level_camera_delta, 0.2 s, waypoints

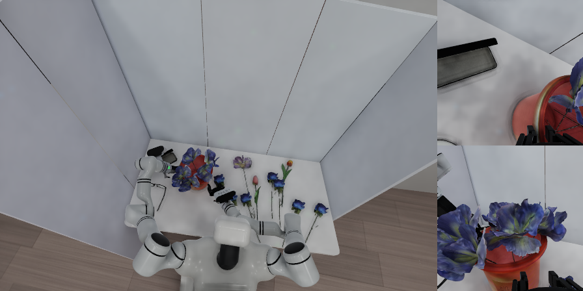R -14 1194 486, -41 46 79, 91 12 41, 39. L -207 1204 577, 33 89 33, 92 -38 11, 21. Camera 1361, 1 85 53, 100 -1 0

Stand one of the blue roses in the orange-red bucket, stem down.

R504502498478500492495 L500500500500500500479
